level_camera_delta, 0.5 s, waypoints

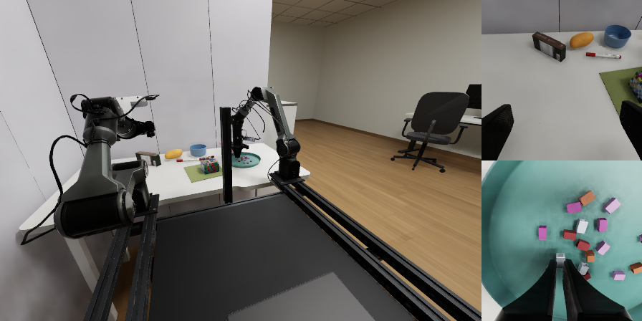R -18 413 1047, 1 100 -1, 78 -2 -62, 6. L -381 170 627, -24 51 83, 95 -5 30, 100. Camera 442, 0 39 92, 100 0 0

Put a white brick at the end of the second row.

R470494471500473500497 L500500500
